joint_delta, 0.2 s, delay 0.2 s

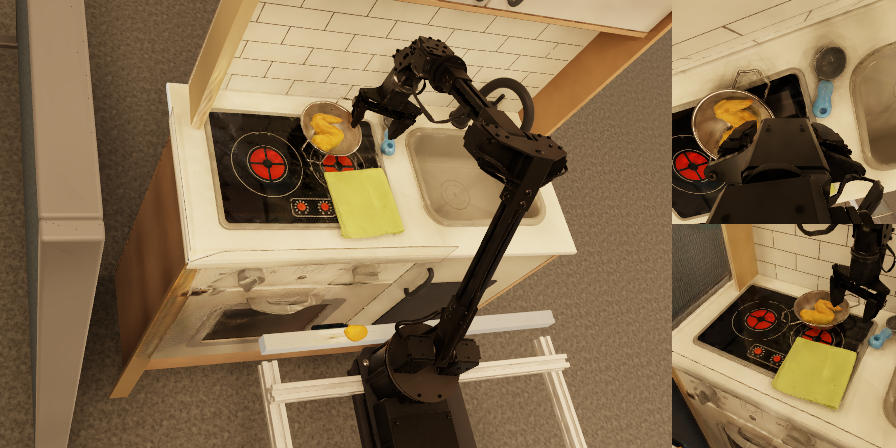R joints -7 30 -4 2 65 9, 376 -44 62, -4 1 -100, -29 -96 0, 55. Camera -208 498 864, 41 -44 -80, -19 -90 40

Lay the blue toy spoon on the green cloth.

R421542455496486477501
